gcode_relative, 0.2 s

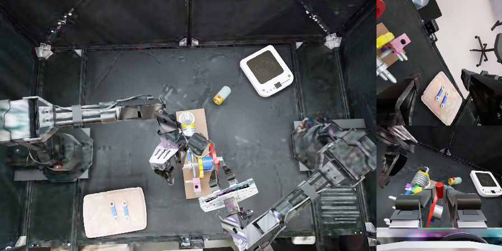R -84 -62 264, 88 18 -45, 31 -92 24, 11. L -102 58 242, -74 -16 -65, -65 42 63, 53. Camera -158 24 1053, 23 -1 -97, -4 -100 0

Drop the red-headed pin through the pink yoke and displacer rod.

T1 G91 G1 X-18.3 Y10.3 Z-5.8 A3.8 B-2.4 C0.7 S0.0
T2 G91 G1 X0.4 Y-0.3 Z1.1 A0.0 B0.0 C0.0 S54.9
